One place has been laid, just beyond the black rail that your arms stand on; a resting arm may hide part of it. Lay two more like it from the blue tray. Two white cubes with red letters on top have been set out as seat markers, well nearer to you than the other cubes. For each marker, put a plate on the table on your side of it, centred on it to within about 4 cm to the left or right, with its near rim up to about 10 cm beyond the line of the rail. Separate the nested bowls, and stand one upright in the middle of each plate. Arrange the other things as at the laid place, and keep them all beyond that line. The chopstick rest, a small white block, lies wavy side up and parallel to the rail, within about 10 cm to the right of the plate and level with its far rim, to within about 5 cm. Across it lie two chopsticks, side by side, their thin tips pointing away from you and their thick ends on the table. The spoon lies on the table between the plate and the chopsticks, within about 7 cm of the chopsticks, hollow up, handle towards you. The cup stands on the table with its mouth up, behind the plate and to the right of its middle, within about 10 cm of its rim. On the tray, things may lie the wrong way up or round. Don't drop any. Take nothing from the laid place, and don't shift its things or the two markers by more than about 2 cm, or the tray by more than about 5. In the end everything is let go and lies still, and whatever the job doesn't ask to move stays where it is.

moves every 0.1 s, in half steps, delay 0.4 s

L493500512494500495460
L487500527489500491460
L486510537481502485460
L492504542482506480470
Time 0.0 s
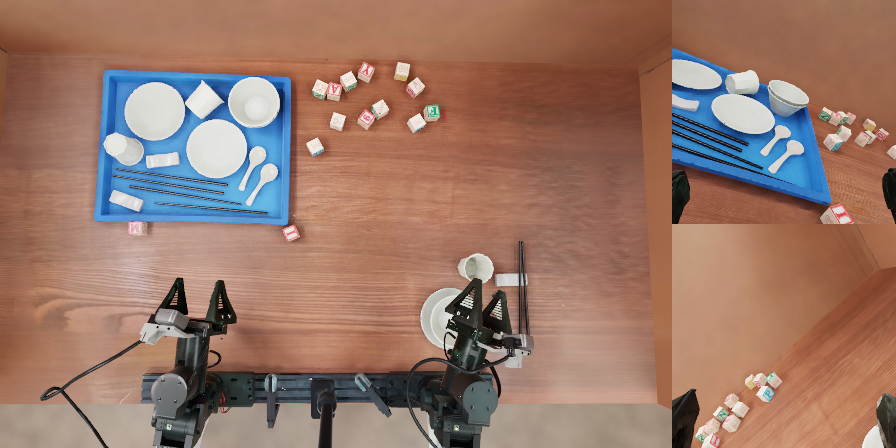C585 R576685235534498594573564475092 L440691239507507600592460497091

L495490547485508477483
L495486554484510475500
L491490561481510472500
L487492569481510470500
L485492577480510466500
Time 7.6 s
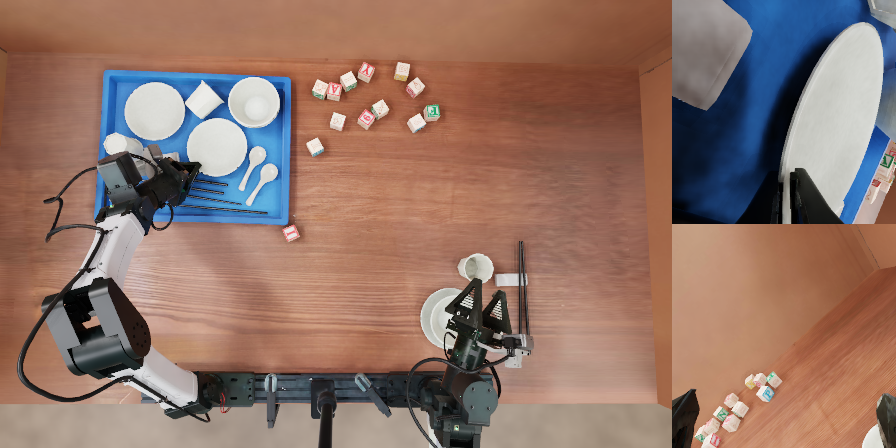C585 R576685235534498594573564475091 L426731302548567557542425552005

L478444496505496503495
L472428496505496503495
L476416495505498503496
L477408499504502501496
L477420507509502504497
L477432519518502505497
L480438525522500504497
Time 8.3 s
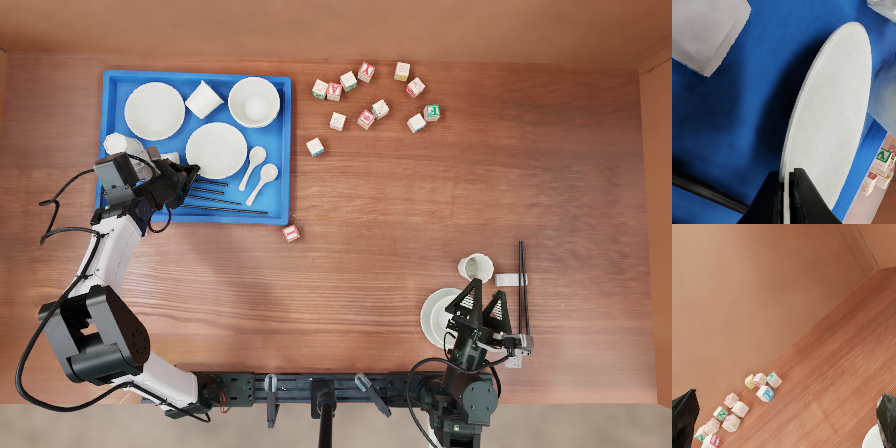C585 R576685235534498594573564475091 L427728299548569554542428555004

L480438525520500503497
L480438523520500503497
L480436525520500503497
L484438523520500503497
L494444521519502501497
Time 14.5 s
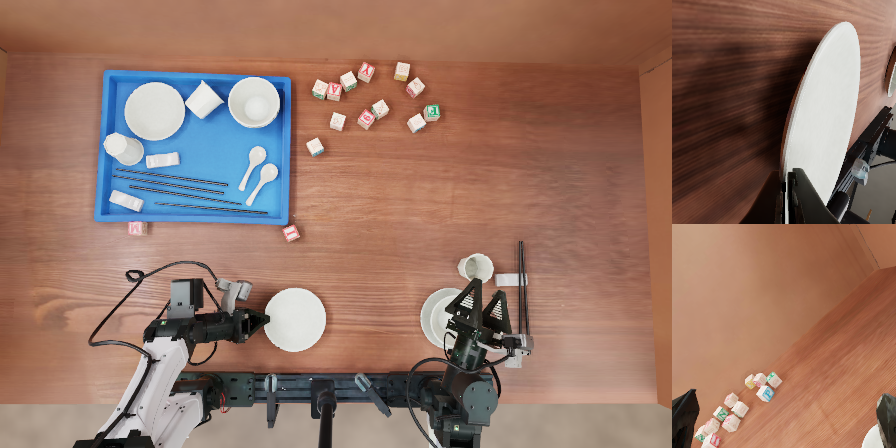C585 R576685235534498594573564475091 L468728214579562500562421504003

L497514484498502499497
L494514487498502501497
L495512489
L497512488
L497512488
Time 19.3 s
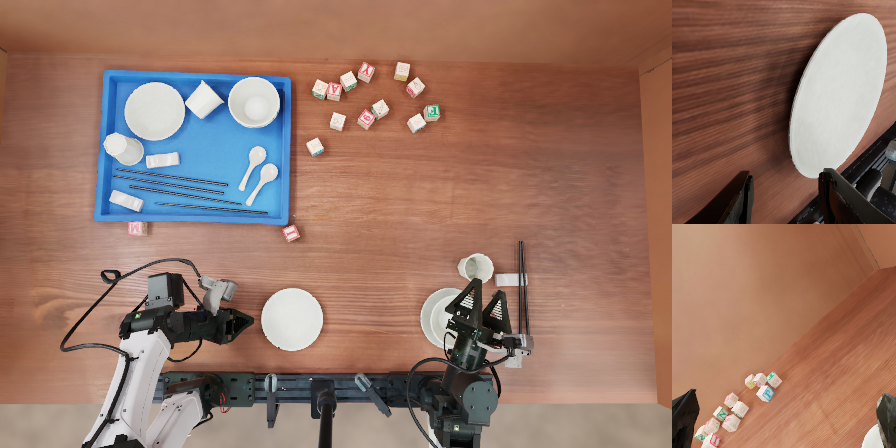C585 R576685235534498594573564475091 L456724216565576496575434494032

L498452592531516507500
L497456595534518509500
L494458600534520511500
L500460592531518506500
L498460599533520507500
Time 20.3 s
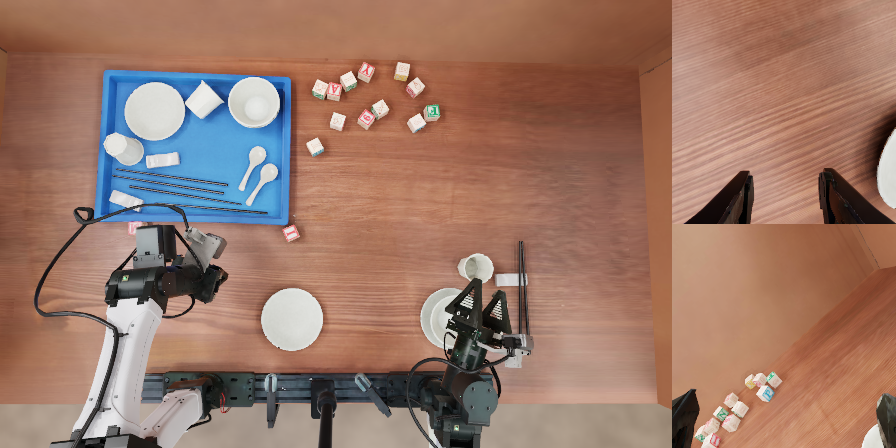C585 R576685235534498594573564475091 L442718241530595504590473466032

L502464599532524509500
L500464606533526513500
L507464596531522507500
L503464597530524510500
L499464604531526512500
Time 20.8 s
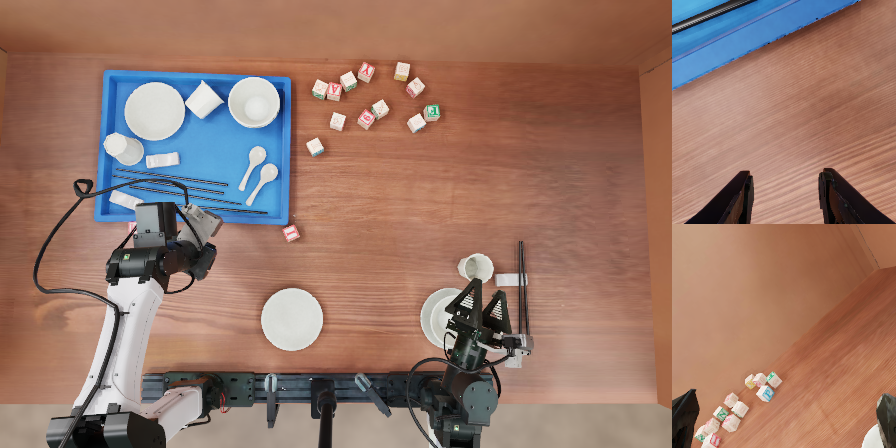C585 R576685235534498594573564475091 L435718254513598512589494455032

L506464598529524508500
L503464597528526511500
L501464604531528514500
L508464598528526509500
L505466596526528511500
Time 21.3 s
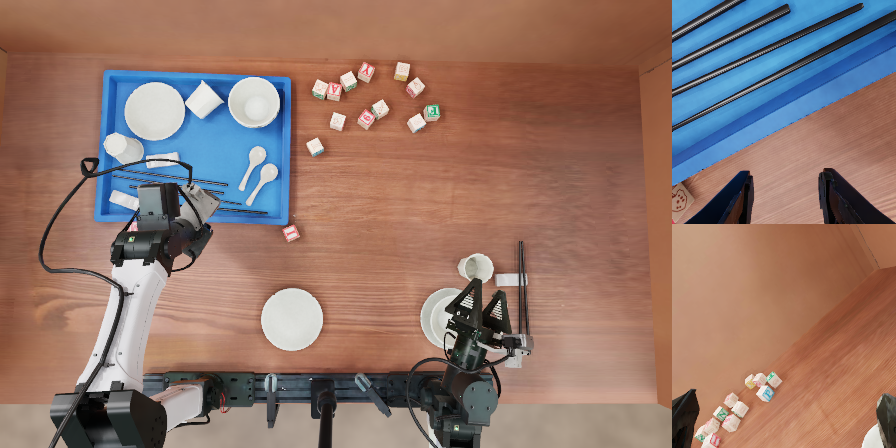C585 R576685235534498594573564475091 L428717267496597522583516447032

L502464606529530514500
L507464596528526511500
L502468593525526514500
L496468601527528515500
L500470598526526511500
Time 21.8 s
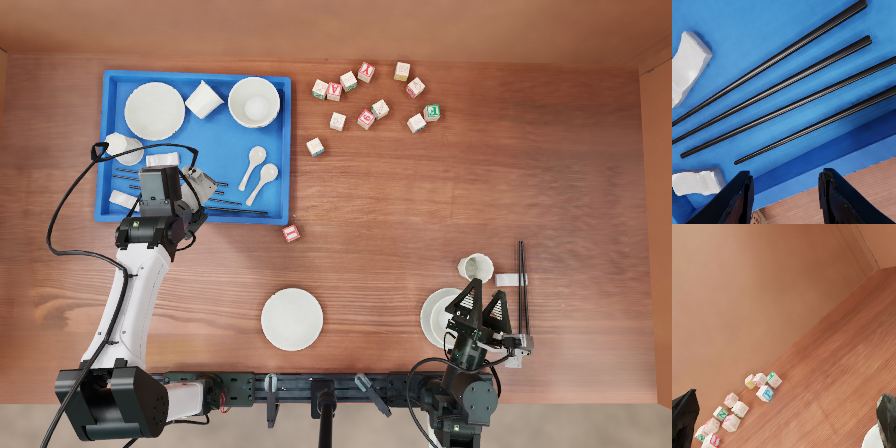C585 R576685235534498594573564475091 L422717280481593533573536442032

L497474597525528514500
L493474602526530517500
L496474593523528514500
L500486579519528513500
L501492573517526509500
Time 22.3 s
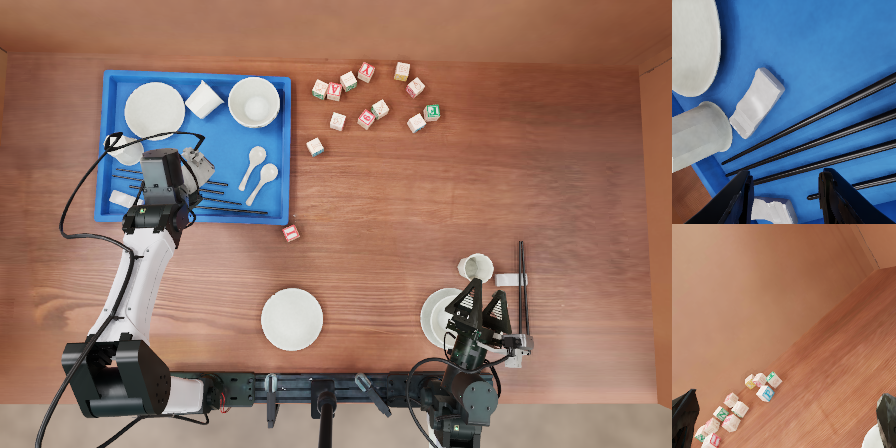C585 R576685235534498594573564475091 L416717293468584544559554440032

L503496566517526508500
L507496552513522500500
L513498544510520497500
L517500543511520495500
L517502545511518495500
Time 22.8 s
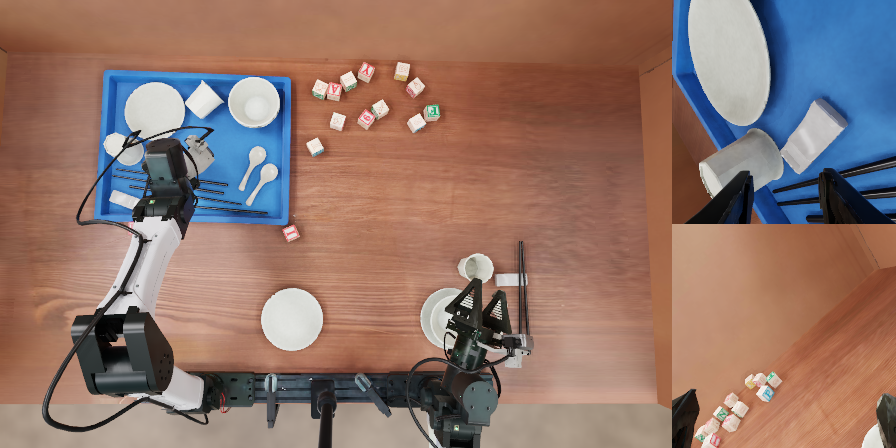C585 R576685235534498594573564475091 L411719304459573555543568440032

L520500538510518491500
L520502534507516490500
L523500535509516487500
L521504536509516487500
L521506537508516485500
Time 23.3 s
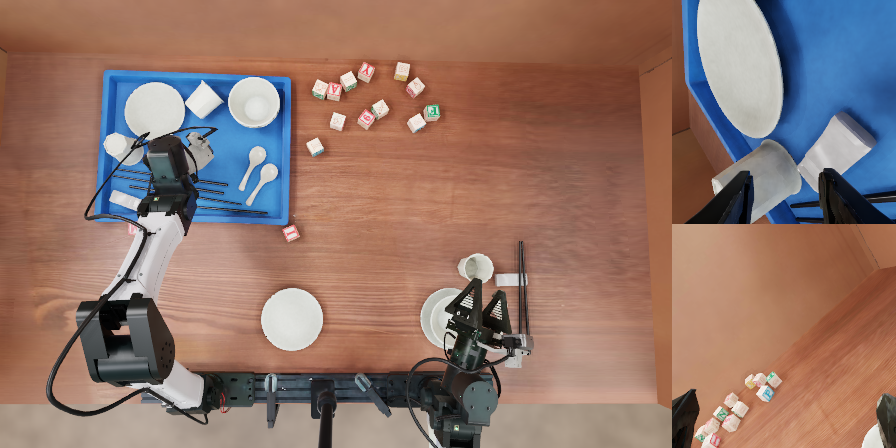C585 R576685235534498594573564475091 L409721307456569557535572440032

L523500535508516485500
L523492537510514485500
L524484539513514486500
L524484539513514486500
L524484539513514486500
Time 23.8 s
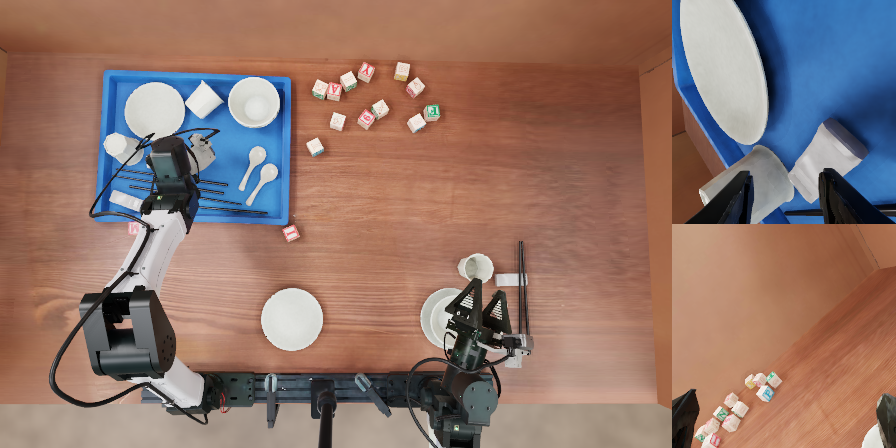C585 R576685235534498594573564475091 L409725307456570556534571438032

L524484539512516484500
L525482534510516485500
L524484531509514487500
L521490523507512488500
L519496513504510491500
L514502506502508493500
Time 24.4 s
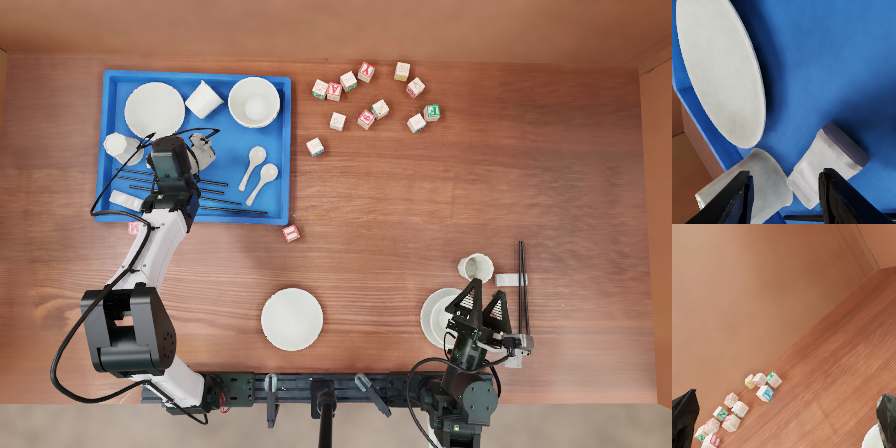C585 R576685235534498594573564475091 L409725309456570557534571439032

L507502504
hold
hold
hold
hold
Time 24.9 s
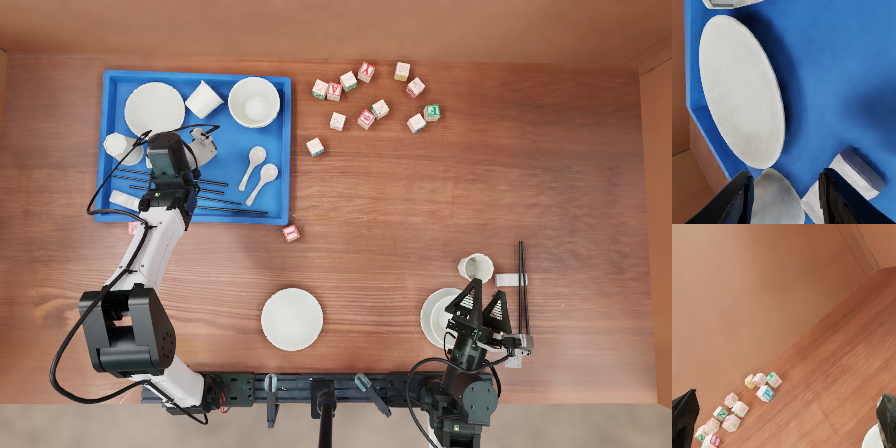C585 R576685235534498594573564475091 L412723312463569562535572440032

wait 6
L494520508498498501490
L489534518498498501490
L489534518498498501495
L488522524
L488504531
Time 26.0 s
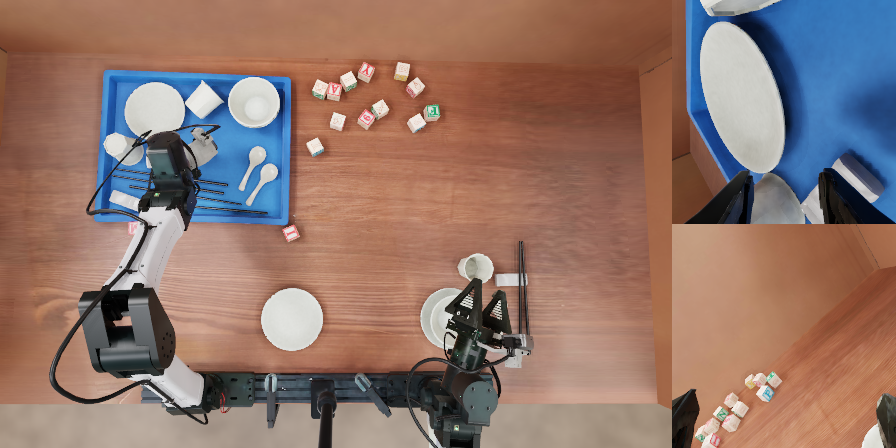C585 R576685235534498594573564475091 L412724312464570562535572440029

L488506531
L488504524
L492500523
L492498523
L494498523
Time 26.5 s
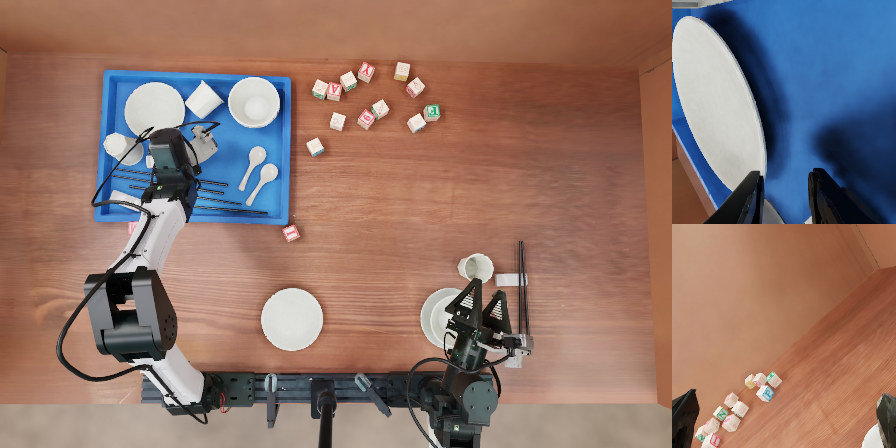C585 R576685235534498594573564475091 L410730315463571560535571439022

L494500521
L494502521
L497500518
L501498512
L504500507
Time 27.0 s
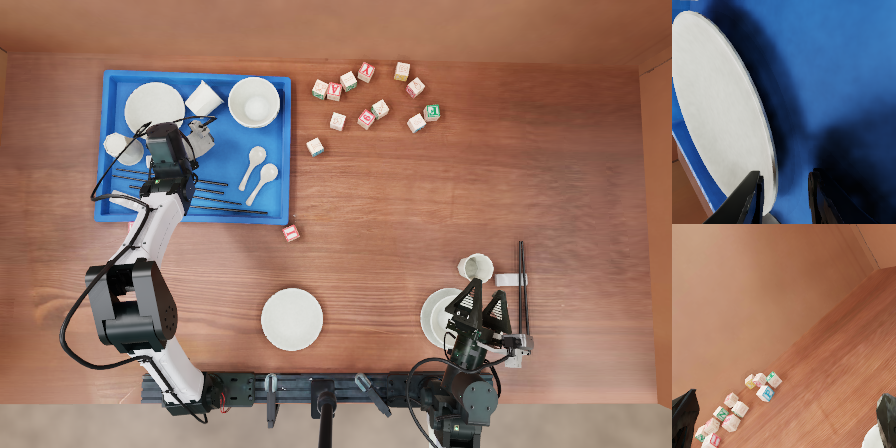C585 R576685235534498594573564475091 L407732319462570561535571439022

L504498505
L504498505
L504498505
L503498503
hold
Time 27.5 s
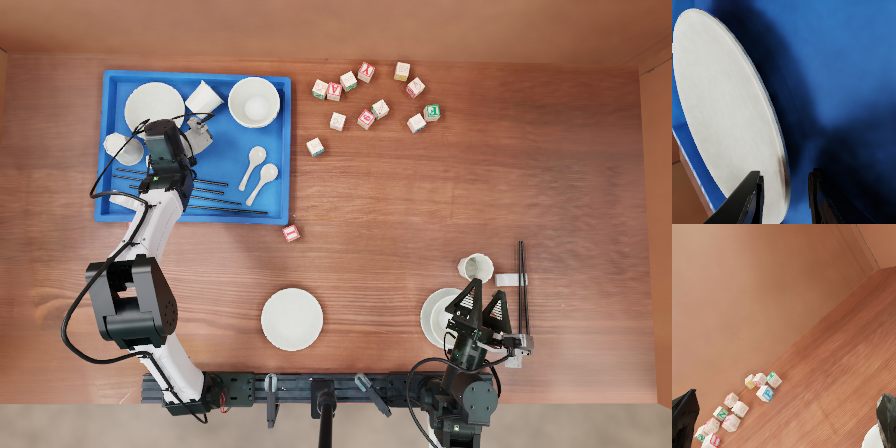C585 R576685235534498594573564475091 L406732320462570561535572440022

hold
hold
L500500500500500500478
L500500500500500500478
L500502500500500500495
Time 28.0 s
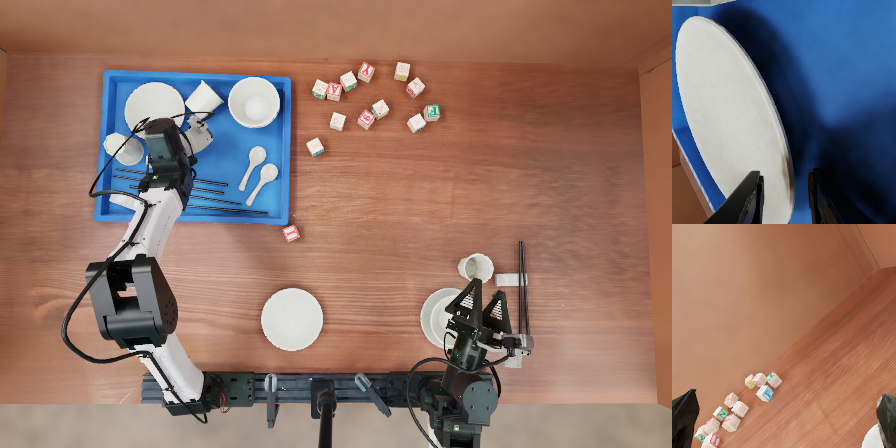C585 R576685235534498594573564475091 L407732321463570561535572440022

L501506496500502500495
L501506496500502500495
L502486499502500499495
L500466500504500499496
L502446499
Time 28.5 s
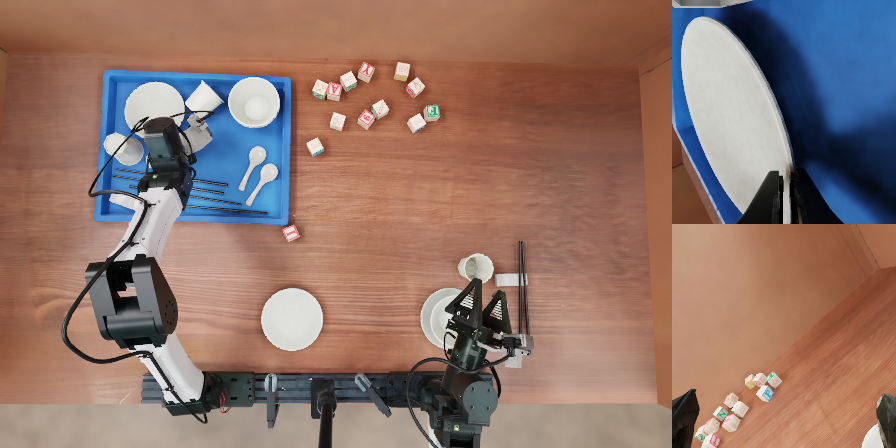C585 R576685235534498594573564475091 L406731322463569562535572440005

L502424501
L501406502504500499496
L501400502504500499496
L500410506508500500496
L499420511513500500496
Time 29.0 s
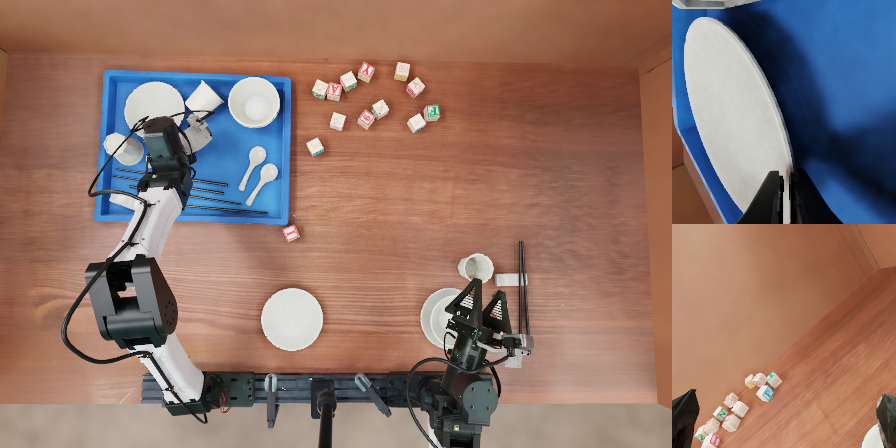C585 R576685235534498594573564475091 L406730321463570561535571439005

L499434511513500500497
L497436511513500502497
L497436511513500502497
L499436511513500502497
L497436511513498502497
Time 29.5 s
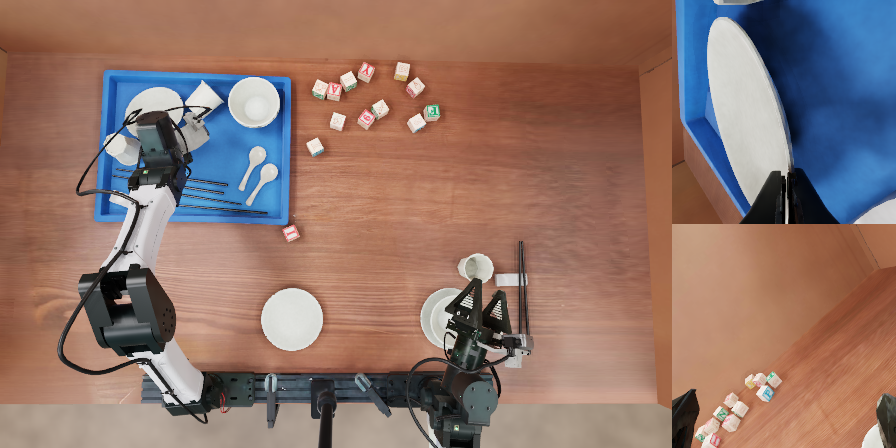C585 R576685235534498594573564475091 L407725320464573557535568435003

L495442512513498502497
L496460509509498502497
L498480507
L499496504
hold
hold
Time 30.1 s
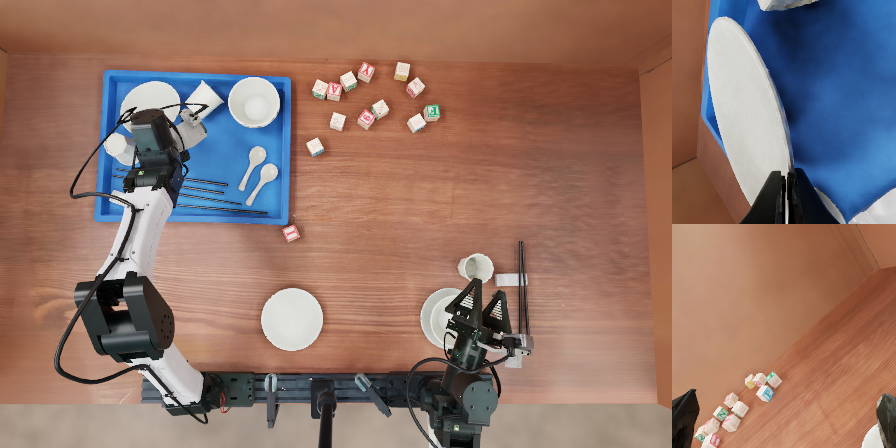C585 R576685235534498594573564475091 L407719320464571560535570438003

L505468490500492500497
L510438478501484502497
L504428455501478504497
L502422443508476506497
L501440431506476505497
L498480409497474505497
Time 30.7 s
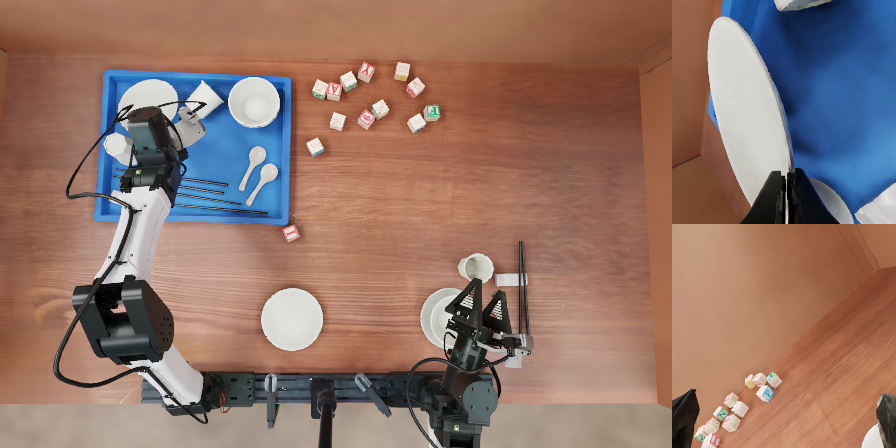C585 R576685235534498594573564475091 L407717319464573559536569437003

L497512399491474505497
L498524394489474505497
L498524423491480505497
L496518424495480504497
L497520413495478506497
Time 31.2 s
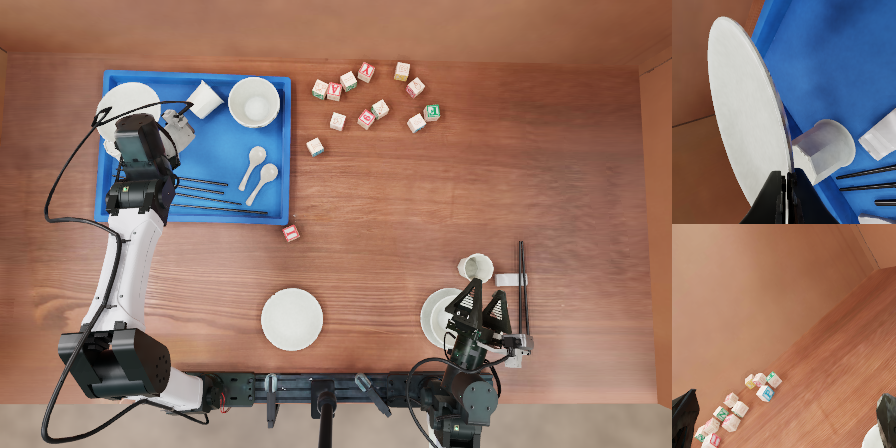C585 R576685235534498594573564475091 L407700309455568558543573446003

L499524396493476506497
L498522423495480506497
L496524422495480506497
L495528412493478506497
L494530395492476507497
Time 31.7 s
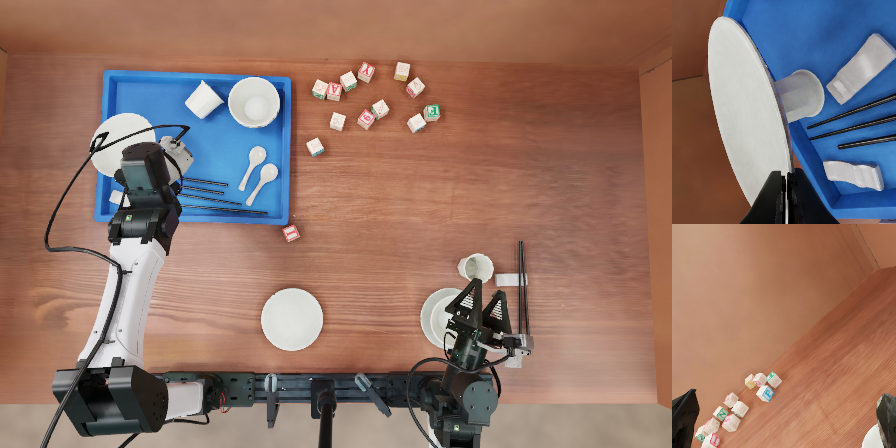C585 R576685235534498594573564475091 L406699293449569551548572451003

L496526422493480506497
L493526421494478508497
L495530412494478508497
L493532392492474509497
L491526421494480508497
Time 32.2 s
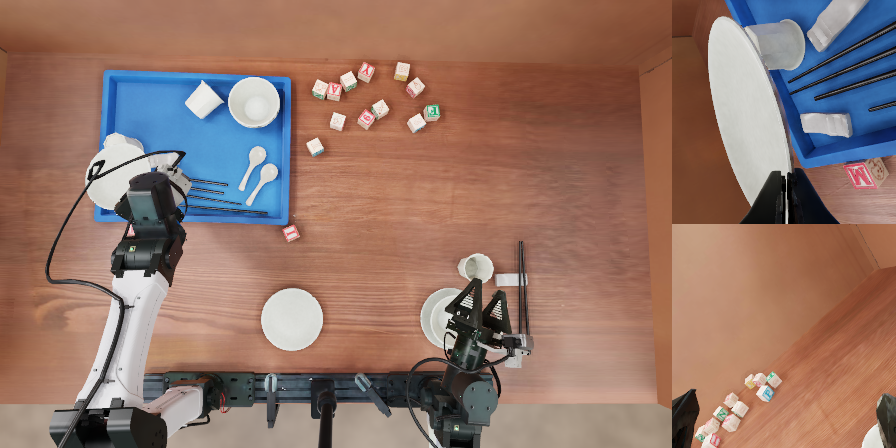C585 R576685235534498594573564475091 L406699279443568545553573457003

L491524421494478508497
L492528410492478509497
L491530392490476509497
L491526421495480510497
L490524424495478510497
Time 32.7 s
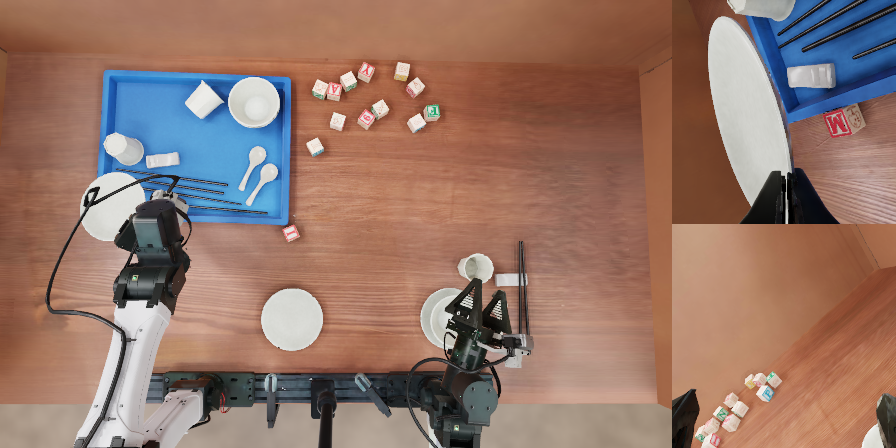C585 R576685235534498594573564475091 L405698265438567540557574464003

L491528413493478510497
L490530395491474511497
L490524422493480512497
L488526424495480512497
L489534414493478512497
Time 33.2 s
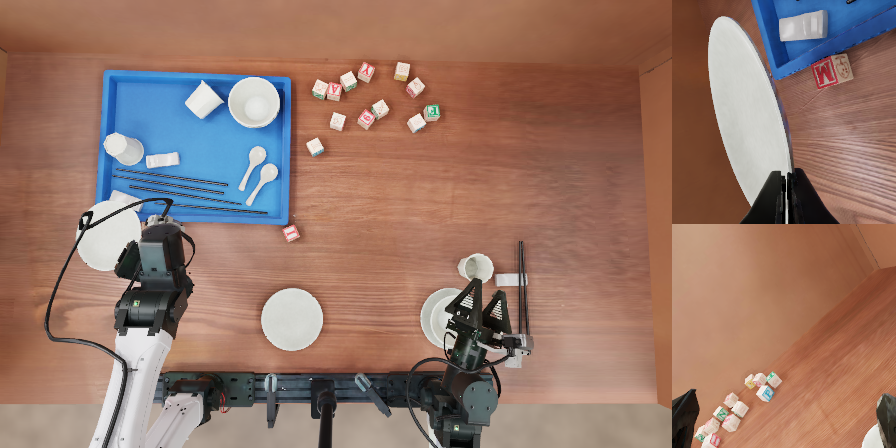C585 R576685235534498594573564475091 L405698251434567532561574471003

L488538395491476513497
L488530424493480512497
L487538429494480514497
L488548422494478514497
L486560404489476514497
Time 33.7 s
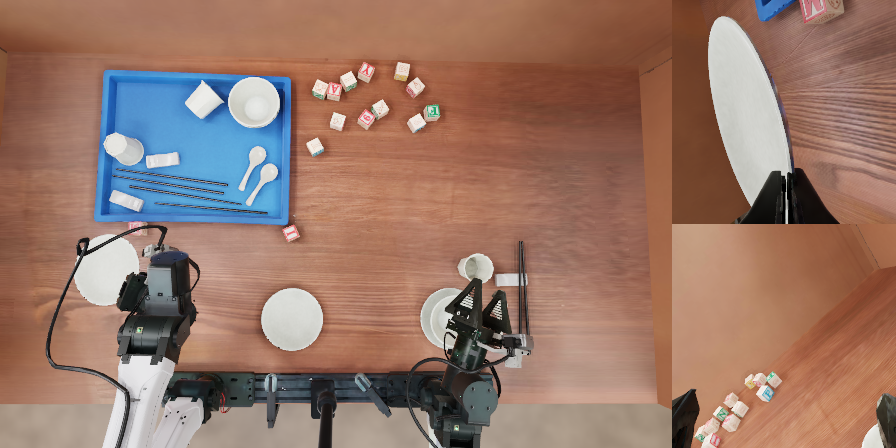C585 R576685235534498594573564475091 L405700236430567524563574478003

L485544427491482513497
L486552439492482515497
L486566439488482516497
L487584429484480517497
L487564441484484515497
